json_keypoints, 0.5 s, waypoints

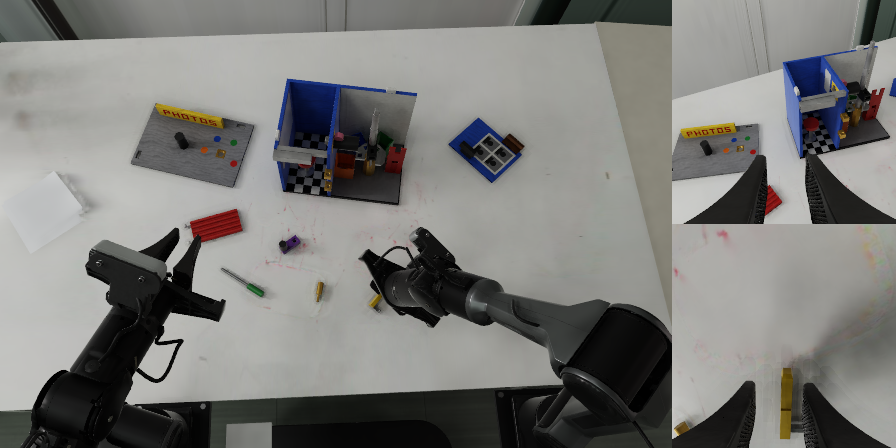R 222 -62 30, 21 23 -95, -65 -70 -31, 27. L 220 216 314, 87 -30 -38, -35 -93 -8, 22. Camera 4 38 957, 35 -2 -94, -3 -100 1
{"right": {"points": [197.6, -89.4, 144.1, 237.6, -45.9, 37.1, 207.1, -78.5, 22.7]}, "left": {"points": [115.5, 251.7, 360.1, 213.0, 196.5, 312.4, 227.7, 235.3, 315.7]}}

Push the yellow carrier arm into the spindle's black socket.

{"right": {"points": [197.3, -89.7, 131.4, 236.9, -46.5, 24.2, 206.6, -78.7, 10.0]}, "left": {"points": [115.9, 252.0, 359.7, 213.7, 197.3, 312.2, 227.9, 235.1, 315.2]}}
